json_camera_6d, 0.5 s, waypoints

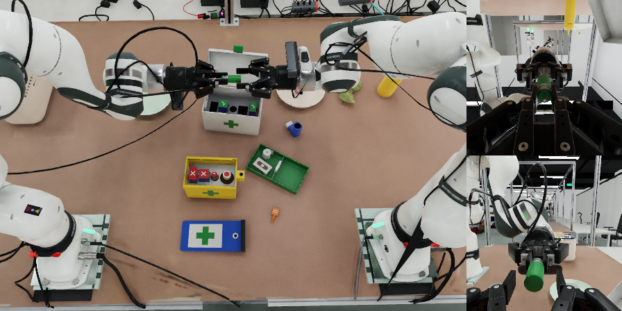R 18 -236 987, -100 2 2, 0 -90 44, 55. L -29 -236 985, 100 -1 0, -1 -90 43, 23. Camera 1070, 0 -44 -90
{"right": {"position": [0.018, -0.236, 0.987], "rotation": [-0.027, -0.439, -0.898, -0.004, -0.898, 0.439], "gripper": 0.055}, "left": {"position": [-0.029, -0.236, 0.985], "rotation": [0.002, 0.434, 0.901, -0.013, -0.901, 0.434], "gripper": 0.023}}

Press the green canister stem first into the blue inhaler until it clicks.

{"right": {"position": [0.020, -0.235, 0.987], "rotation": [-0.026, -0.441, -0.897, -0.002, -0.897, 0.442], "gripper": 0.051}, "left": {"position": [-0.029, -0.236, 0.985], "rotation": [0.002, 0.436, 0.900, -0.013, -0.900, 0.436], "gripper": 0.000}}
